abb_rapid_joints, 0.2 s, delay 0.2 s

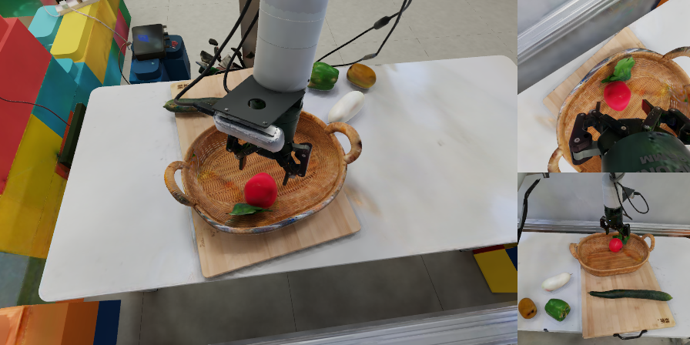R joints -131 -92 287 -52 163 69 191, 706 53 126, 22 -1 -98, -1 -100 1, 87. Camera 909 117 555, -42 -15 -89, -35 94 1
MoveAbsJ [-131.4,-92.0,287.0,-52.2,163.1,69.1,191.4], vmax, fine, tool0;
g_MoveTo 87.5;

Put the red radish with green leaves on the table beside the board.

MoveAbsJ [-134.6,-91.0,287.2,-55.0,161.9,63.8,190.1], vmax, fine, tool0;
g_MoveTo 88.4;
